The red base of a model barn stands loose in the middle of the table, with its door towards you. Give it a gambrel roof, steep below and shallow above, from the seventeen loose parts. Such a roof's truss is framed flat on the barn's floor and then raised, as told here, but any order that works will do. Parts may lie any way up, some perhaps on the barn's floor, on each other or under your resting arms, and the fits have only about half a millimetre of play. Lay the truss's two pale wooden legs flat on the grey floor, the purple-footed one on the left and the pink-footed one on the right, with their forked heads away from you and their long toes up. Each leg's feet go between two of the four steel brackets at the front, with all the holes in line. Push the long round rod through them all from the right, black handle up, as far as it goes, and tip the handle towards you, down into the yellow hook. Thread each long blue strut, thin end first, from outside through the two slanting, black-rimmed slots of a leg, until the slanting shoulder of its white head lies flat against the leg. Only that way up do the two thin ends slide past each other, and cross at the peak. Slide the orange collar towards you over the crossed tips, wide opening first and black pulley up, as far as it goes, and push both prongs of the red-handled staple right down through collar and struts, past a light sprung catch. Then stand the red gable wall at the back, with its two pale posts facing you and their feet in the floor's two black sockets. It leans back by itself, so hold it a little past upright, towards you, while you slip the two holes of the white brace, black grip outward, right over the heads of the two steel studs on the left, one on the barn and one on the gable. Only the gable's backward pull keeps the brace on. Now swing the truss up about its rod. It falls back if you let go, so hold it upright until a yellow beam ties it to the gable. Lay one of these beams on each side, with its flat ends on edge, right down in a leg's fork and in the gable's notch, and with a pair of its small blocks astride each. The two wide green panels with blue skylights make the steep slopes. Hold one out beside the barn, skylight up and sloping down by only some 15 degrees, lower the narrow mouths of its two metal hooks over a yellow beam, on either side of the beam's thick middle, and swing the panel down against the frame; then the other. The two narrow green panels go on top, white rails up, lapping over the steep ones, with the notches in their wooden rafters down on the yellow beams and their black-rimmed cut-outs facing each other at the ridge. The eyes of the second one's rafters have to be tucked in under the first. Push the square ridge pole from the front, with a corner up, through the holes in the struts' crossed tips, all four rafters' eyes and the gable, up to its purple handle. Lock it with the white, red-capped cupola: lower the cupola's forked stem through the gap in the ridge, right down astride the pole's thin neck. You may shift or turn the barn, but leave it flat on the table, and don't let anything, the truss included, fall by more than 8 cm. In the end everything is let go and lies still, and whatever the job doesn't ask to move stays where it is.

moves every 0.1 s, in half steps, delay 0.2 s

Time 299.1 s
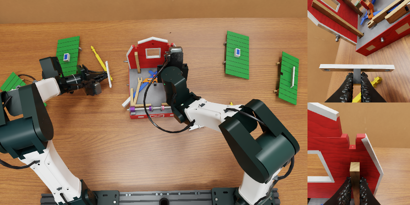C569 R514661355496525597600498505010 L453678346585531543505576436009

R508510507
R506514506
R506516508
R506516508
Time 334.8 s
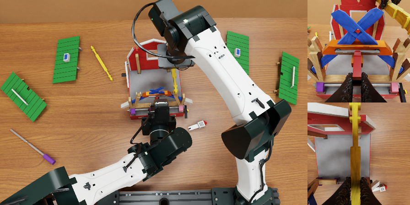C569 R515645336500597526600499506011 L501661309495535594600500506009

R503510497
R503510497
R503508497
R503506499
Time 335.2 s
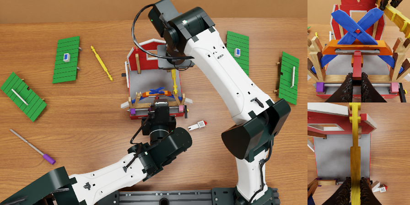C569 R515647336500597526600498506011 L501661309495535594600500506009

R503506497
R503504497
R502504494
R501504496
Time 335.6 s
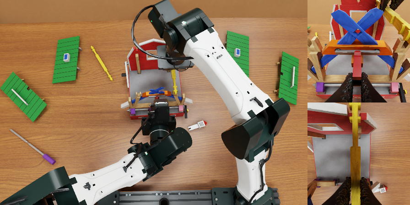C569 R515647336500597526600498506011 L501661309495535594600500506009

R501504496
R501506496
R501508496
R502510494
R502512494
R502516494
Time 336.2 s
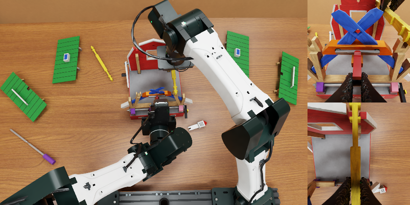C569 R515647337500596526600498507011 L501661309495535594600499506009

R502520494
R502524494
R502530494494502500490
R502530494494502500490
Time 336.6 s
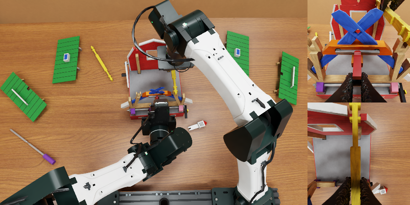C569 R515647337499596528600499507011 L501661309495534594600499506009

R502530494494502500490
R502530494494502500490
R502530494492502499490
R502530494492502499490
